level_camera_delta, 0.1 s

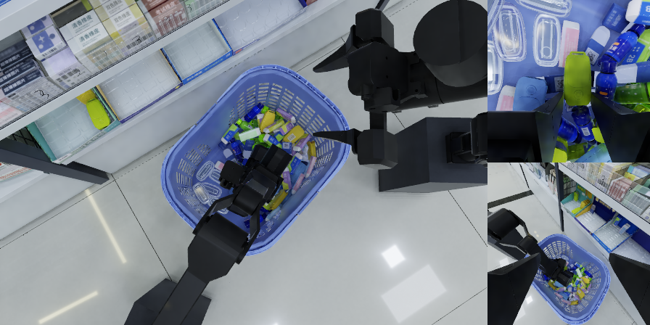R 105 477 155, -76 65 3, 3 -1 100, 86. L 8 1018 111, -15 96 24, 44 -15 88, 31. Camera 1058, 0 99 15, 100 0 0

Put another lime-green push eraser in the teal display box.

R500500500500500500500 L501495499500500500496
